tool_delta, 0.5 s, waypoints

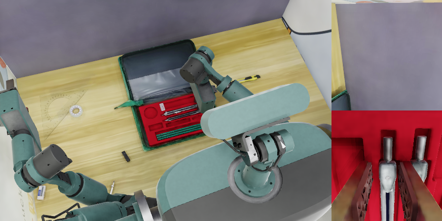R 112 1169 641, 0 100 -1, 28 -1 -96, 18. L -374 858 484, -34 35 88, -12 -94 32, 86. Camera 1196, 0 89 46, 100 0 0

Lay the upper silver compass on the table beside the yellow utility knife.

R500500500500499500486 L500500500500500500500
